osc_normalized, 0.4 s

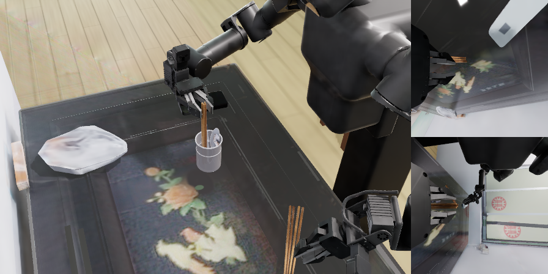R 334 -125 219, -13 99 -1, 99 13 0, 31. L 244 321 91, 58 -28 -76, 65 -39 65, 23. Camera 666 810 1033, -25 -69 -68, -94 34 0

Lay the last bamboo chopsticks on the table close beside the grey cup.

[-0.004, 0.003, 0.001, -0.002, 0.000, -0.004, 1.00, 0.000, 0.000, 0.000, 0.000, 0.000, 0.000, 0.55]
